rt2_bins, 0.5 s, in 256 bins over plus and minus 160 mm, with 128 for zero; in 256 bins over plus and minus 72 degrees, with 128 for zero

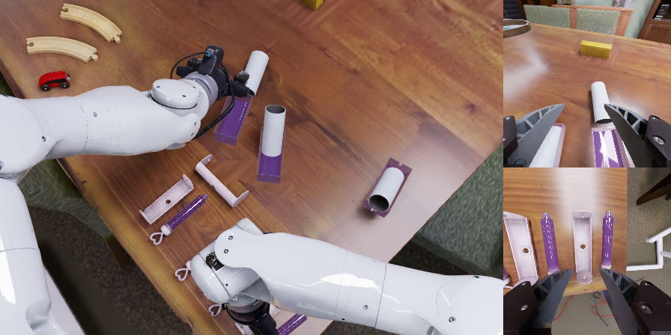R 222 49 62, -6 -13 -99, -45 -88 14, 40. L 658 316 93, 78 6 -62, 8 -100 0, 63. Camera 99 -8 1055, 36 17 -92, 43 -90 0

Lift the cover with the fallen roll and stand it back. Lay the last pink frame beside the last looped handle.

0 201 172 145 132 122 133 161 56 168 127 130 115 125 41
